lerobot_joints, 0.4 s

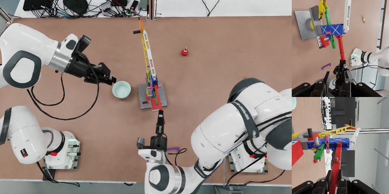R joints 66 31 47 -120 -80 61 61, 116 -39 265, 99 -9 -4, 4 -1 100, 17. L joints -58 -54 9 -155 -33 130 -33, 196 168 443, -7 -71 -70, 1 -70 72, 25. Camera -124 9 1060, 38 3 -93, 2 -100 -3
{"right_j1.pos": 66.3, "right_j2.pos": 30.9, "right_j3.pos": 47.1, "right_j4.pos": -119.9, "right_j5.pos": -80.1, "right_j6.pos": 61.3, "right_j7.pos": 61.0, "right_grip.pos": 19, "left_j1.pos": -58.0, "left_j2.pos": -53.6, "left_j3.pos": 9.4, "left_j4.pos": -155.0, "left_j5.pos": -32.8, "left_j6.pos": 130.3, "left_j7.pos": -33.4, "left_grip.pos": 28}

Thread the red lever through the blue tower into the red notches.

{"right_j1.pos": 62.7, "right_j2.pos": 27.9, "right_j3.pos": 47.6, "right_j4.pos": -122.9, "right_j5.pos": -83.2, "right_j6.pos": 65.4, "right_j7.pos": 58.5, "right_grip.pos": 0, "left_j1.pos": -58.0, "left_j2.pos": -53.6, "left_j3.pos": 9.4, "left_j4.pos": -155.0, "left_j5.pos": -32.8, "left_j6.pos": 130.3, "left_j7.pos": -33.4, "left_grip.pos": 28}
